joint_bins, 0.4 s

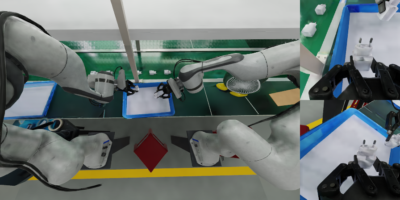R joints 129 -50 -111 -146 27 160 31, 356 -56 88, -23 79 -57, 79 49 36, 39. L joints -27 15 8 -145 -105 136 -21, 421 118 72, 16 -76 -64, -99 -14 -8, 39. Camera 70 9 723, 36 -1 -93, -2 -100 0

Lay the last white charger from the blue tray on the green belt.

113 127 123 147 80 117 56 1 120 141 143 151 230 185 60 0
